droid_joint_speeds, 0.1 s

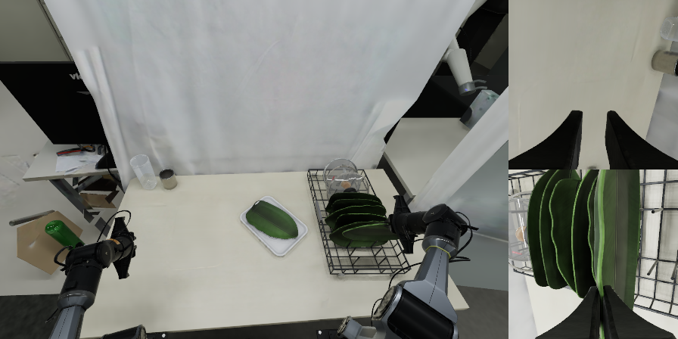R joints -44 79 -68 21 62 42, 284 -462 273, 50 -2 -86, -86 -1 -50, 3. L joints 12 53 -41 -5 46 -85, 243 346 237, 57 11 -82, 80 14 58, 19. Camera -98 -7 913, 70 -3 -72, -2 -100 3

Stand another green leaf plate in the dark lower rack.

[0.00, 0.00, 0.00, 0.00, 0.00, 0.00, 1.00, 0.00, 0.00, 0.00, 0.00, 0.00, 0.00, 0.81]
